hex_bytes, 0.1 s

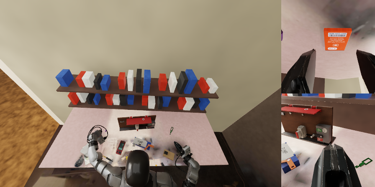R 291 838 294, -50 6 86, 87 1 50, 0. L -374 990 420, -32 87 38, -76 0 -65, 53. Camera 1021, 2 72 70, 100 -3 0

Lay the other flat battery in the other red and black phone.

800800800800800800FFF7FA7FB8128097FE7FC52B
